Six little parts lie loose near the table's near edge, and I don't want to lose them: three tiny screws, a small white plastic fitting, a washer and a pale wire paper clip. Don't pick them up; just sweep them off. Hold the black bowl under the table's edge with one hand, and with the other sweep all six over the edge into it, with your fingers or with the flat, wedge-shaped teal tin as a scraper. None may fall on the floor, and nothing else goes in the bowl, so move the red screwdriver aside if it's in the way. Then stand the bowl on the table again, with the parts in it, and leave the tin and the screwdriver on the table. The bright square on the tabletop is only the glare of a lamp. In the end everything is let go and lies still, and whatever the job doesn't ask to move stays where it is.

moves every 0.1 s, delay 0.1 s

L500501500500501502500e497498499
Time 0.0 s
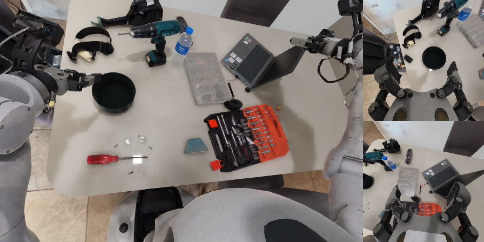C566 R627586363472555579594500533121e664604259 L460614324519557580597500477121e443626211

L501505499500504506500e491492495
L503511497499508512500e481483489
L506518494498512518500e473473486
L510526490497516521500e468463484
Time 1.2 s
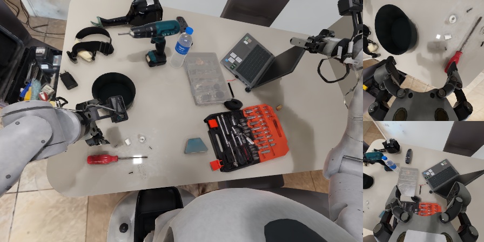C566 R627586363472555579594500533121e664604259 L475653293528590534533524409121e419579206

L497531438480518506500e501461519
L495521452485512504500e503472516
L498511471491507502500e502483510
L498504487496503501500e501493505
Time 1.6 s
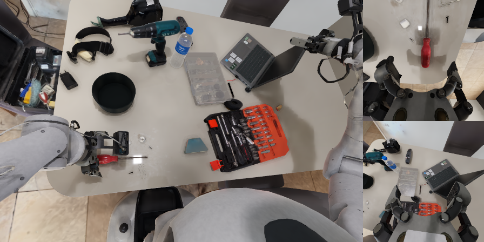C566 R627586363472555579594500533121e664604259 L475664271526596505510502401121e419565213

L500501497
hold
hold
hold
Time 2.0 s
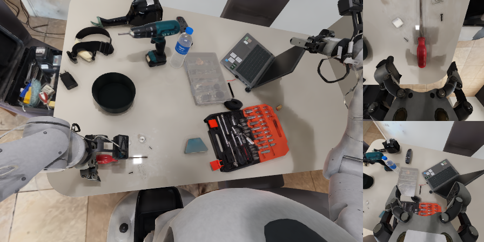C566 R627586363472555579594500533121e664604259 L475665269526597502508500400121e419563214

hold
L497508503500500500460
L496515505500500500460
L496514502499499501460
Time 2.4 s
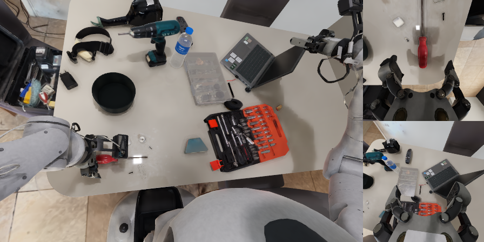C566 R627586363472555579594500533121e664604259 L474666271526596503508501400100e419563215

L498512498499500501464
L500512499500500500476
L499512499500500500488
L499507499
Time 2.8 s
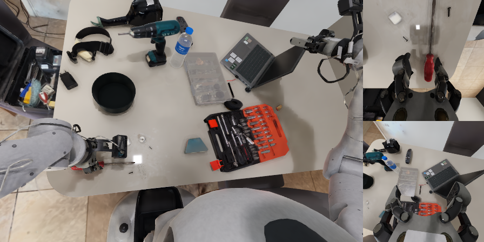C566 R627586363472555579594500533121e664604259 L474671271526597503509501400056e420561220

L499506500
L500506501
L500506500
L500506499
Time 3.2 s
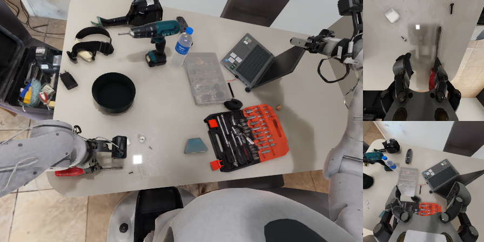C566 R627586363472555579594500533121e664604259 L473674271526597503509501400054e421561223

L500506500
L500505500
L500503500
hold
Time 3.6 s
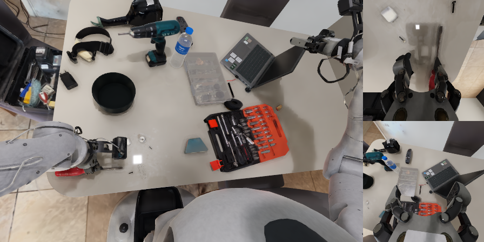C566 R627586363472555579594500533121e664604259 L473676271526597503509500400054e421560225

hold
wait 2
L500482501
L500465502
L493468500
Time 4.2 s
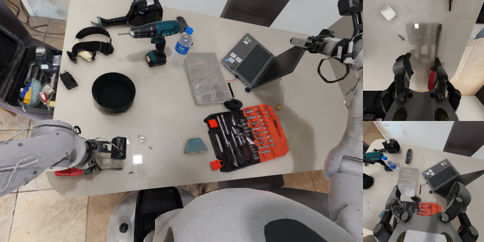C566 R627586363472555579594500533121e664604259 L473672270524597501508499400054e421560222

L484480496
L476491489
L468496487e511454500
L466501484
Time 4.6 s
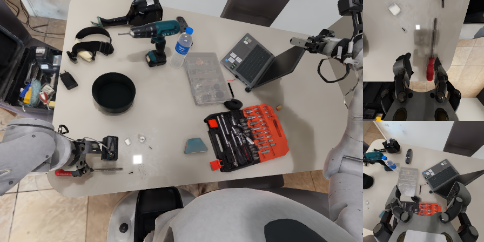C566 R627586363472555579594500533121e664604259 L467665268527596503508501400054e421554213

L468502484
L472505485
L475508488
L485506492
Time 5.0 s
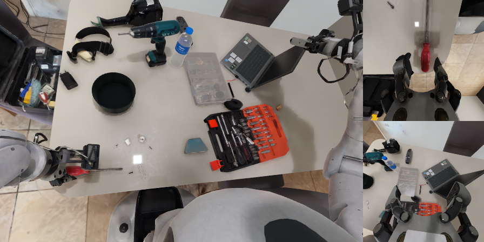C566 R627586363472555579594500533121e664604259 L455666262526597503508501400054e424544213

L493509496
L498513499
L500515498
L501508499
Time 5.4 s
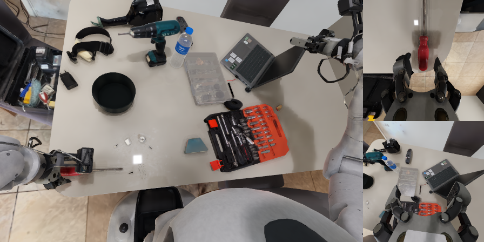C566 R627586363472555579594500533121e664604259 L452670260525597503509501400054e423546213

L501506500
L501507500
L502508499
L501507500
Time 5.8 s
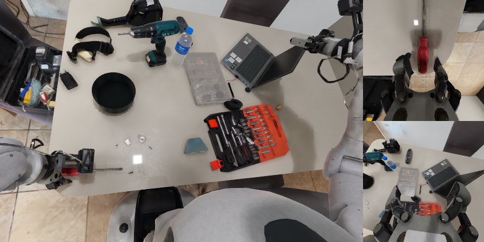C566 R627586363472555579594500533121e664604259 L452673260525597503509501400054e422549212

L501507500
L501507500
L502505499
L501503500
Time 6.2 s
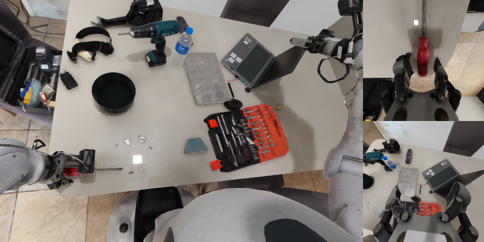C566 R627586363472555579594500533121e664604259 L452676260525597503509501400054e421552212

hold
hold
hold
hold
L501500499499501500460
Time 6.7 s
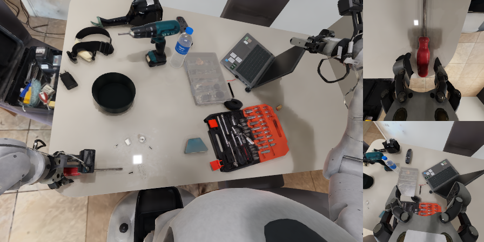C566 R627586363472555579594500533121e664604259 L452676260525597503509501400054e421553212

L501500499500501500460
L500500501500500500460
L500500499500500500470
L500500500500500500470
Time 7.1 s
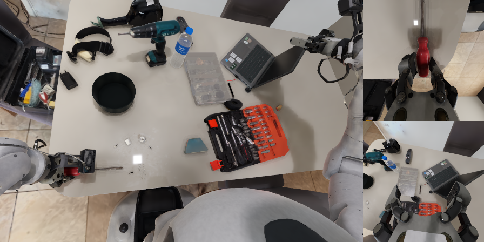C566 R627586363472555579594500533121e664604259 L452676260525597502508500400031e421553212

L500500499500500500470
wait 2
L500490501500492500490
L499480503500484500490
L497482507500482501490
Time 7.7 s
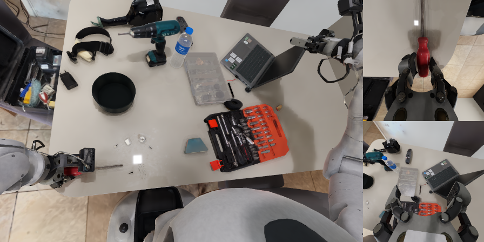C566 R627586363472555579594500533121e664604259 L453674261526596505517500401031e422550212

L497489508500482501490
L499495509500482500490
L498497510500482500490
L498498510500482500490
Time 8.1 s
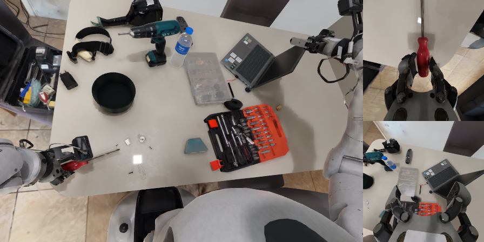C566 R627586363472555579594500533121e664604259 L452670264523597511543500410031e424545212

L499499510500482500490
L499499510501482500490
L500499511501481500490
L500499510500481499490
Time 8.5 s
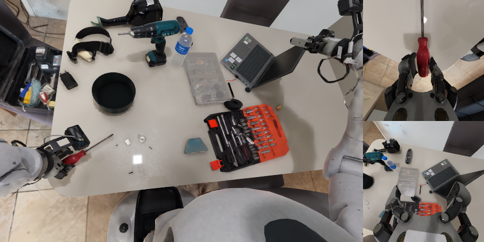C566 R627586363472555579594500533121e664604259 L450669268518597517566501425031e423545211

L500499511500482499490
L499499514501482500490
L500499515501482500490
L501499516501482499490
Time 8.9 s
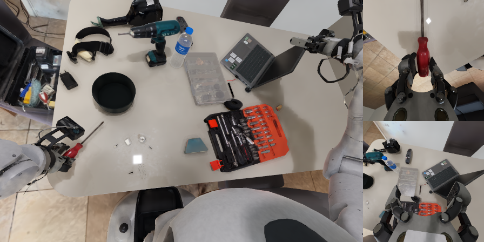C566 R627586363472555579594500533121e664604259 L449670272513597521584501446031e422548211

L500499517501482499490
L499499522501482500490
L498499527501481500490
L499500532501486499490
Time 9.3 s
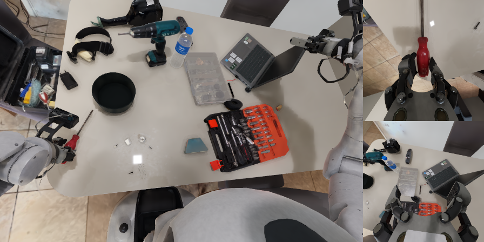C566 R627586363472555579594500533121e664604259 L448670278506597523595501470031e420556210

L499501531501491499490
L499500526502494499490
L500503520502495499490
L499504517501496499490
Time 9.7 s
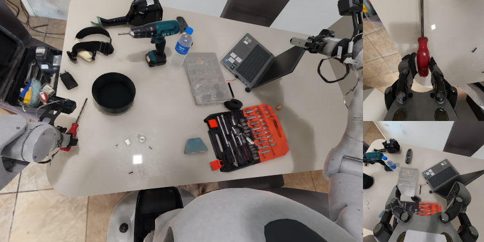C566 R627586363472555579594500533121e664604259 L447671288504597524598501482031e419571209

L501505514501497499490
L500503513
L500501508501498500490
L500502505
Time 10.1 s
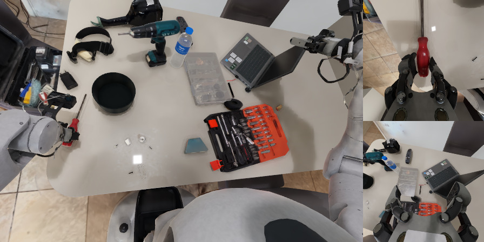C566 R627586363472555579594500533121e664604259 L447673292503597525599500486031e419580209

L500504503
L500506502
L500506501
L500506501
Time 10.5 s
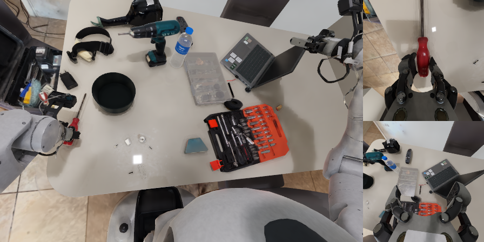C566 R627586363472555579594500533121e664604259 L447675293503597525599501487031e419583209

L500504501
L500502501
hold
hold
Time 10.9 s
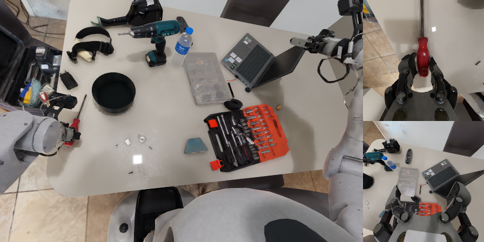C566 R627586363472555579594500533121e664604259 L447676293503597525599501487031e420584209

hold
L500500501500500500520
L500500501500500500520
L500500500500500500517
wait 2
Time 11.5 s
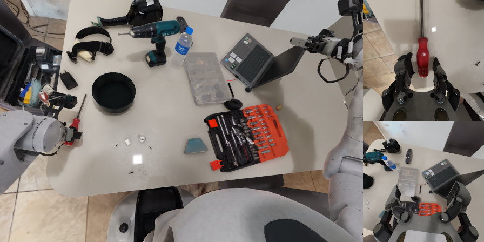C566 R627586363472555579594500533121e664604259 L447676293503597525599501487048e419584209

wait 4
L500481500
L500463500
L501454506502502500500
L505457506502503500500
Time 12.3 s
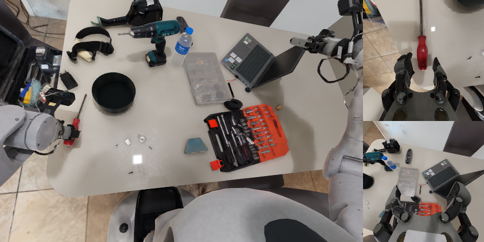C566 R627586363472555579594500533121e664604259 L448667293504597525599499486049e419578209

L515468512504507500500
L523478517505510500500
L530488519506511498500
L531492521507511497500
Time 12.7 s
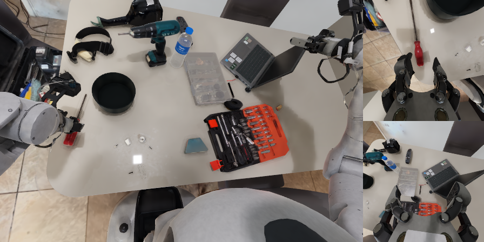C566 R627586363472555579594500533121e664604259 L454656297506596528597501476049e419576210

L531495520506511497500
L531495519505511497500
L530496520505511497500
L530496520505511497500
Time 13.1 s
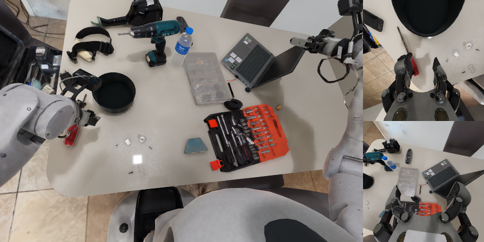C566 R627586363472555579594500533121e664604259 L465655305514593534592500460049e421590213

L530498519505511497500
L530498519505510497500
L530499518504509497500
L530500519504510497500
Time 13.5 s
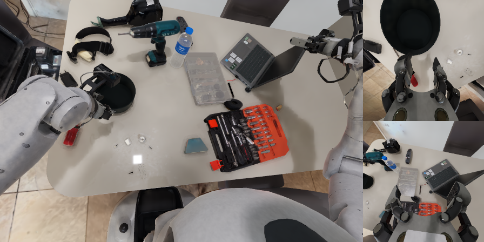C566 R627586363472555579594500533121e664604259 L477654312523590537584500446049e425600220

L528500517504509497500
L523500515503507497500
L519499512502506497500
L510499508501503498500
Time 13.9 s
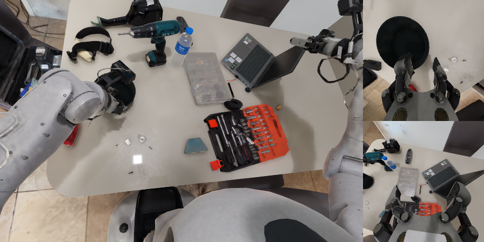C566 R627586363472555579594500533121e664604259 L487655318531587537577500436049e429606226

L509499506502502499500e501499507
L509500507502503499500e501498507
L508500506501503499500
L507499506501502499500
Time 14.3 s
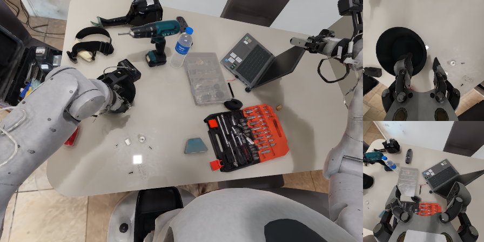C566 R627586363472555579594500533121e664604259 L490655321534586538574500433049e430606229

L508499505
L506500504501502499500
L506500504
L505500504501502500500
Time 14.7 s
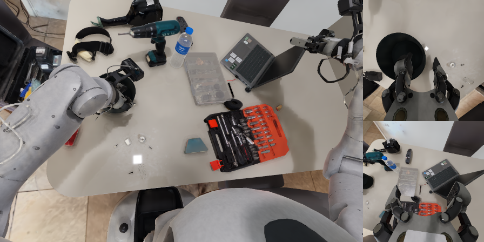C566 R627586363472555579594500533121e664604259 L493655322536585538572500431049e431607231

L505499504
L503499503
L502499501
hold
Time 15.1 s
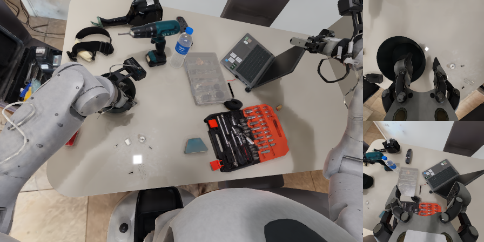C566 R627586363472555579594500533121e664604259 L494655323537585538571500430049e432608232

hold
R498501500e500500500
R490503501500497498500e499499501
R479506501501493495500e499498503
R469509501501490493500e498496504
R459513500501488491500e498495506
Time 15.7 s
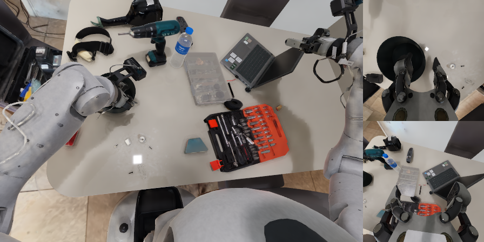C566 R622588363470555578592495539121e663603260 L494655323537585538571501430049e432608232

R451517498501485489500e497494507
R444522494501482488500e497494508
R439528489501480488500e497493508
R437533483501478488500e497492508
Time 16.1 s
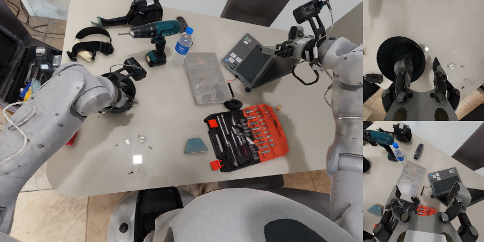C566 R602596361463559571579481558121e662600262 L494655323537585538571501430049e432608232

R437539477500477487500e497491509
R439545470498476487500e496490509
R442549463497474487500e496489509
R448552456496474488500e496489509
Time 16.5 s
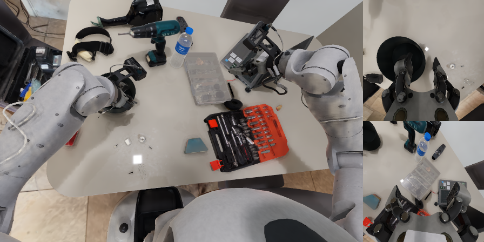C566 R577612351452567557551469580121e661597265 L494655323537585538571501430049e432608232

R455555450495475488500e497489508
R463557445493475489500e497489508
R473556442491476490500e497489507
R483554441491478491500e498489506
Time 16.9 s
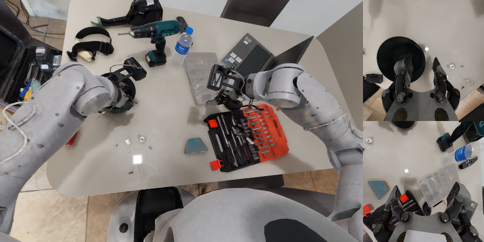C566 R561635330447579532514471595121e660593268 L494655323537585538571501430049e432608232

R490550440490479491500e498489505
R498546442490481492500e498489505
R503539446490484493500e499490504
R508534450490487494500e499492503
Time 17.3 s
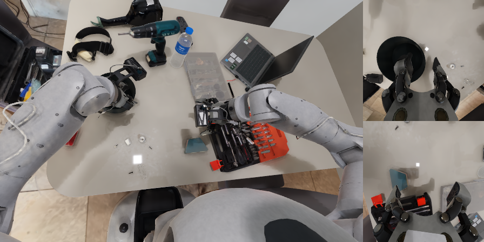C566 R558655306451587506484485598121e659589270 L494655323537585538571501430049e432608232

R509527456491489495500e499493502
R509521465493491496500e499494502
R507514475495494497500e499495502
R505508485497496498500e499497501
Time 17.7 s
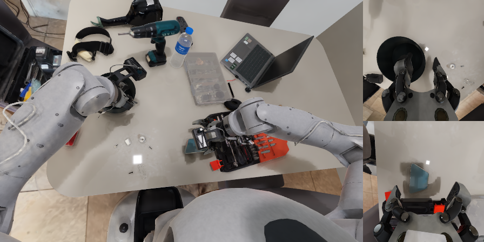C566 R562665290458590489470497595121e659586270 L494655323537585538571501430049e432608232

R501502494e499499501
R499500498
hold
hold
